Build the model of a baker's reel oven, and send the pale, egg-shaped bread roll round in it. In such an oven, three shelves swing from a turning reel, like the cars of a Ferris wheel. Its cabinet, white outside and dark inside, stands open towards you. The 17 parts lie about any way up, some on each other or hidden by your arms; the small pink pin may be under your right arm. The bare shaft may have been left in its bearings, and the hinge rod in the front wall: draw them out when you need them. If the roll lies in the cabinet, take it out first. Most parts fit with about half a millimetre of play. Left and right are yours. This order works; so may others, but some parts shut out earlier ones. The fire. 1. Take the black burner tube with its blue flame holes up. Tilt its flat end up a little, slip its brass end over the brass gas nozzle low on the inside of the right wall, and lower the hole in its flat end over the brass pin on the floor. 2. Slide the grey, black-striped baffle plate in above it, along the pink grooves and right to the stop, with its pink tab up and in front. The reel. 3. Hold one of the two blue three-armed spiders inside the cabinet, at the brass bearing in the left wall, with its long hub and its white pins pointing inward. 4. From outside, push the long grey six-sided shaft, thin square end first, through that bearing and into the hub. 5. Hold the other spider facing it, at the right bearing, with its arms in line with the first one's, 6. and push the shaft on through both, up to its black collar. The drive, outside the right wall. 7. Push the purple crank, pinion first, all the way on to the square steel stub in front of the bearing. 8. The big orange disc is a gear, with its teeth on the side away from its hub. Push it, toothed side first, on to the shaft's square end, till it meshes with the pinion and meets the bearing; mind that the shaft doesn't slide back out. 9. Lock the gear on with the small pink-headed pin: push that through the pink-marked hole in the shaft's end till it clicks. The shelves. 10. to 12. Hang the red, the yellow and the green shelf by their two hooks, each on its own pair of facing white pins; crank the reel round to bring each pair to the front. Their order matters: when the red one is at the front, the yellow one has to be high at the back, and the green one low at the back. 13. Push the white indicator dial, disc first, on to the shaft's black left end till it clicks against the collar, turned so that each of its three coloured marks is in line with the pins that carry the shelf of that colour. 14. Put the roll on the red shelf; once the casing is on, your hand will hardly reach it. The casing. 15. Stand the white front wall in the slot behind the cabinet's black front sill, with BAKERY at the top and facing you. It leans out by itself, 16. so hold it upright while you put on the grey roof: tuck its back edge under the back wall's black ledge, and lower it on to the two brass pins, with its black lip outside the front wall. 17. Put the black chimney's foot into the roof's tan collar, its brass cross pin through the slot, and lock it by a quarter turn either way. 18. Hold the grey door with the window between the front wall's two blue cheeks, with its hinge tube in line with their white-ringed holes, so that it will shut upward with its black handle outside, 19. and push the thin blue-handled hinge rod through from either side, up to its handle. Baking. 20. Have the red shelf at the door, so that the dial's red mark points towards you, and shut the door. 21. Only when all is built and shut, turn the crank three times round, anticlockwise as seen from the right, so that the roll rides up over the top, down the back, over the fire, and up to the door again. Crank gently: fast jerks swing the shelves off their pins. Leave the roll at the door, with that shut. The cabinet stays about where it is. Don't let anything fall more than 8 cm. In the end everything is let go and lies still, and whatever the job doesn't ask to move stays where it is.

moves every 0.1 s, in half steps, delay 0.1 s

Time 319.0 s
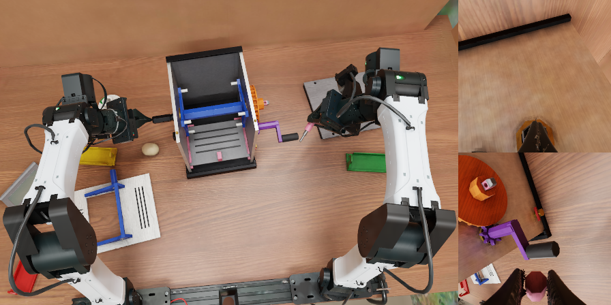C570 R544683333446582517581556483013 L445700340559572537483467593000

R458462521539454511490
R464472519539454511490
R466474526543454509490
R468474526545454509490
